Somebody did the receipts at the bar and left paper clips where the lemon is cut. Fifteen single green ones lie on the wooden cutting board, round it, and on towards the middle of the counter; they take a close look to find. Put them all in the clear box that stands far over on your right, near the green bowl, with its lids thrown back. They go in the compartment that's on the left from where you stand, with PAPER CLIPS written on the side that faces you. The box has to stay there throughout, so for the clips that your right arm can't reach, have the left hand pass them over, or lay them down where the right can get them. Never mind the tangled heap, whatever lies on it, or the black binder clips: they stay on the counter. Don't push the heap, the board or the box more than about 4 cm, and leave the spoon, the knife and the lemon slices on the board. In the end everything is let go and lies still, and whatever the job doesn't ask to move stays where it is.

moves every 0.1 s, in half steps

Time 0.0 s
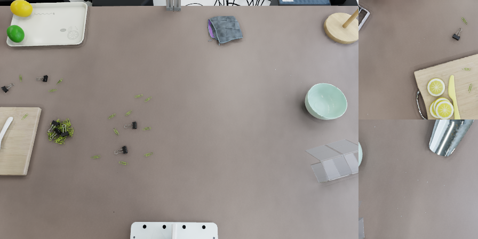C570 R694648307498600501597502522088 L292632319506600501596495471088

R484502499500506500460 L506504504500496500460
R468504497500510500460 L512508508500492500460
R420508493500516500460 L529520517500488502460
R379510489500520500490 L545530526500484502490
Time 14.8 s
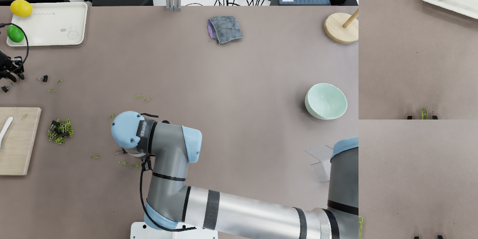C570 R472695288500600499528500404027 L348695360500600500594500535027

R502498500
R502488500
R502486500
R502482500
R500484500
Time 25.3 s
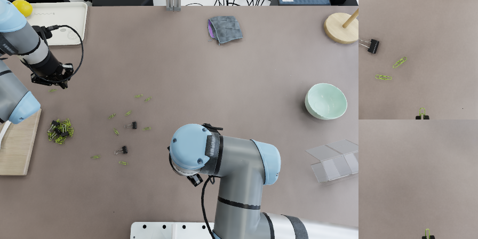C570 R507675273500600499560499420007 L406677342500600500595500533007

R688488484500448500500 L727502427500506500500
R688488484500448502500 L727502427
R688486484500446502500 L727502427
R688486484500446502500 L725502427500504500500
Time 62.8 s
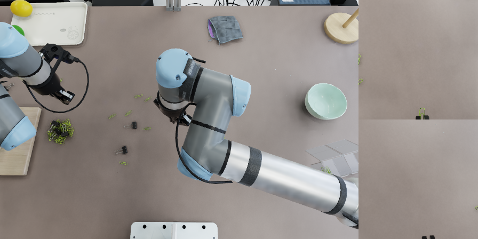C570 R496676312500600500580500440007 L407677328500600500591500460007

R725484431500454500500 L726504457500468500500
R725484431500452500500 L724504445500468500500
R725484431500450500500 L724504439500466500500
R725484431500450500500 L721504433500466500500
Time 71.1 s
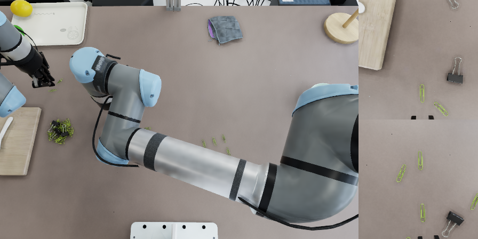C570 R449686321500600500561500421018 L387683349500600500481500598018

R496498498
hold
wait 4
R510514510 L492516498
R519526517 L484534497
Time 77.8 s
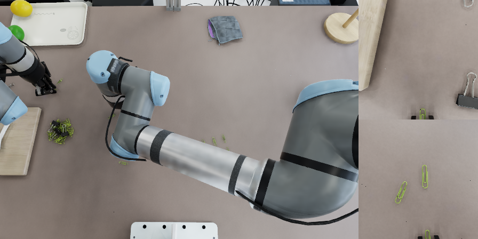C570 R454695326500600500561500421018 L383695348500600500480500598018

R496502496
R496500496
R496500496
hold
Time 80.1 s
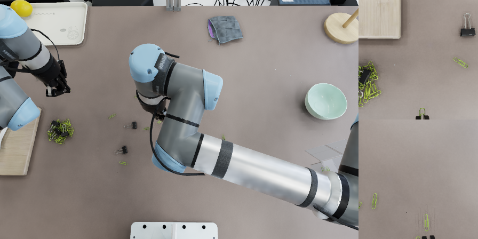C570 R482677316500600500575500433007 L405677339500600500501500600007

R728480435500458500500 L693496422500552498500
R728482435500456500500 L695500422500554498500
R726482435502454500500 L695500422500556498500
R725482433502452500500 L695502420500558500500
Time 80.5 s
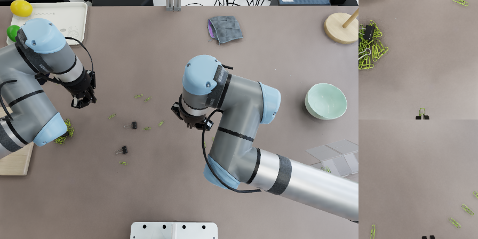C570 R513675307500600500586500450007 L431677329500600500526500597007

R725482433502452500500 L695502420502558500500
R725482433500450500500 L695502420502560500500
R724482435500450502500 L695500420500560500500
R724482435500450502500 L695500420500560500500
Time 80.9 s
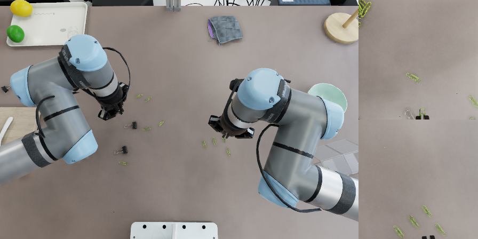C570 R540674298500600500595500469007 L455678319500600500549500587007

R724482435500450502500 L695502422500560500500
R723484433500452500500 L695502422500560500500
R723484433500452500500 L695504422500560500500
R723484433500454500500 L695504420500560500500
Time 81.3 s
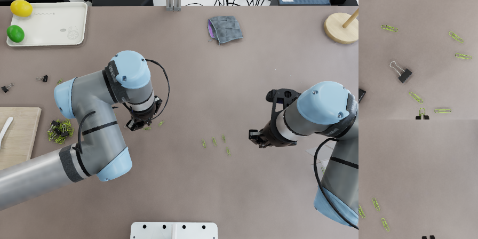C570 R568672290500600500599500488007 L478678310500600500569500573007

R723482433500454500500 L693504420500558500500
R723482433502456502500 L693502420500556500500
R723482433502458502500 L693502422500554500500
R719488433502462502500 L693506422500550500500
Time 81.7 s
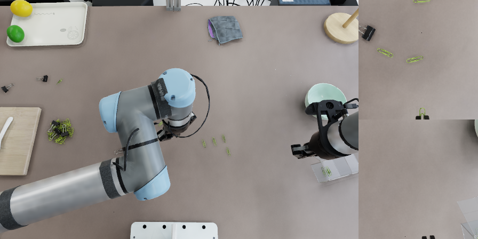C570 R591671283500600500600500505007 L499679301500600500582500557007

R720492435500464500500 L693510422500548500500
R690522442500468500500 L685526424500544500500
R662552451500470500500 L677542429500542500500
R615586465500478500500 L640562444500536500500
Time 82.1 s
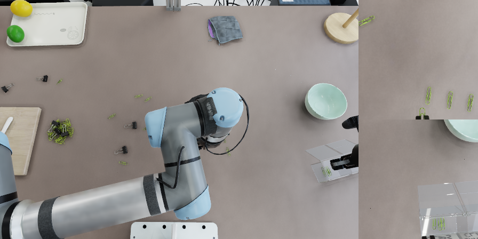C570 R618672275500600500598500521007 L524682291500600500593500538007

R573612479500484500500 L604578460500532500500
R542604488500490500500 L565572475500524500500
R522592495 L535564487500516500500
R510562500 L518542493500508500500
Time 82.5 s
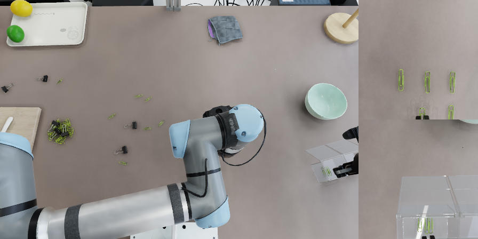C570 R624683273500600500597500526007 L533690287500600500596500528007

R504540500 L508526498
R502522502 L504512500
R500512502 L502506502
R500506502
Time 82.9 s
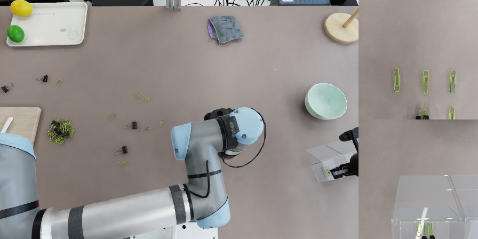C570 R625688272500600500596500526007 L534693287500600500596500527007

R498504502
hold
hold
hold
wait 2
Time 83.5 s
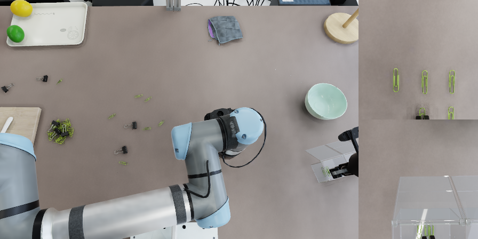C570 R625688273500600500596500526007 L535694287500600500596500526007

R500498500500500500511 L500496500500500500511
R500496500500500500511 L500496500500500500511
R500482500500500500511 L500480500500500500511
R500468500500500500511 L500466500500500500511
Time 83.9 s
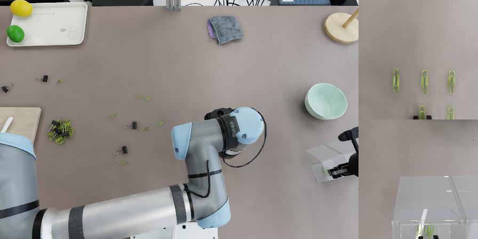C570 R625688273500600500596500526016 L535693287500600500596500526013

R500430500 L484432507500504500505
R500400500500504500500 L469404513500508500500
R468392507500508500500 L421402533500514500500
R437392517500514500500 L378408551500518500500
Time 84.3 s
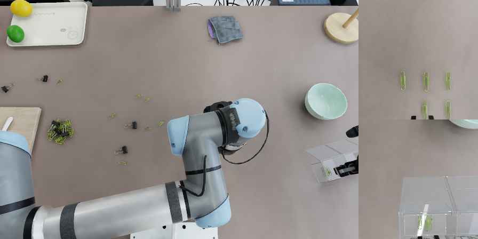C570 R624678273500600500597500525018 L531683289500600500597500523018

R387420529500520500500 L339434567500522500500
R347448538500526500500 L311456578500524500500
R316474548500530500500 L295476584500526500500
R298492550500532500500 L287488587500528500500
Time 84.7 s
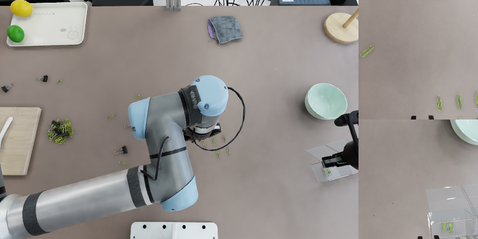C570 R608671277500600500599500515018 L511677298500600500599500514018

R288502553500534500500 L285494589500530500500
R284508553500536500500 L283496589500532500500
R284512553500540500500 L283498589500534500500
R284514553500542500500 L283498589500534500500
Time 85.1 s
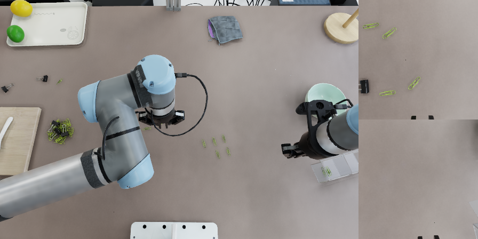C570 R582672284500600500600500501018 L485676309500600500600500501018

R282514553500544500500 L283498589500536500500
R282514553500544500500 L284498591500536500500
R282514553500544498500 L284498591500536500500
R282514553500544498500 L284498591500538500500
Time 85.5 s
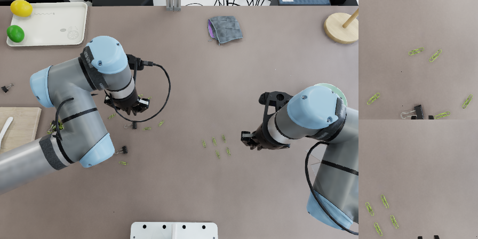C570 R556673291500600500598500482018 L460676320500600500599500486018

R282514553500544498500 L283500589500538500500
R280514555500544500500 L283500589500538500500
R280514555500544500500 L283500589500536500500
R280516555500544500500 L283500589500536500500
